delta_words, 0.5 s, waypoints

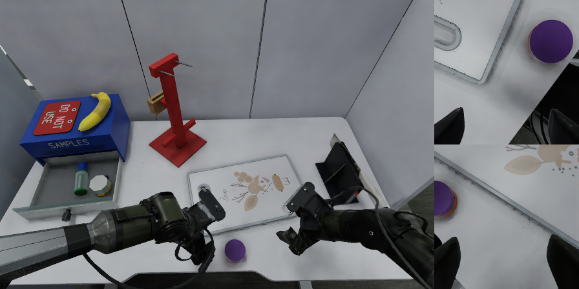R 168 565 210, -37 86 34, 69 1 72, 69. L -54 585 184, 16 98 14, 57 2 -82, 69. Camera 699, -1 78 63, 100 2 0

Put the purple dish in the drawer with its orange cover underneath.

R right 36 up 16 away 6 tipaway 3 cw 5 tipleft 2 open 1 L right 55 down 23 near 4 tipnear 4 cw 6 tipleft 5 open 1
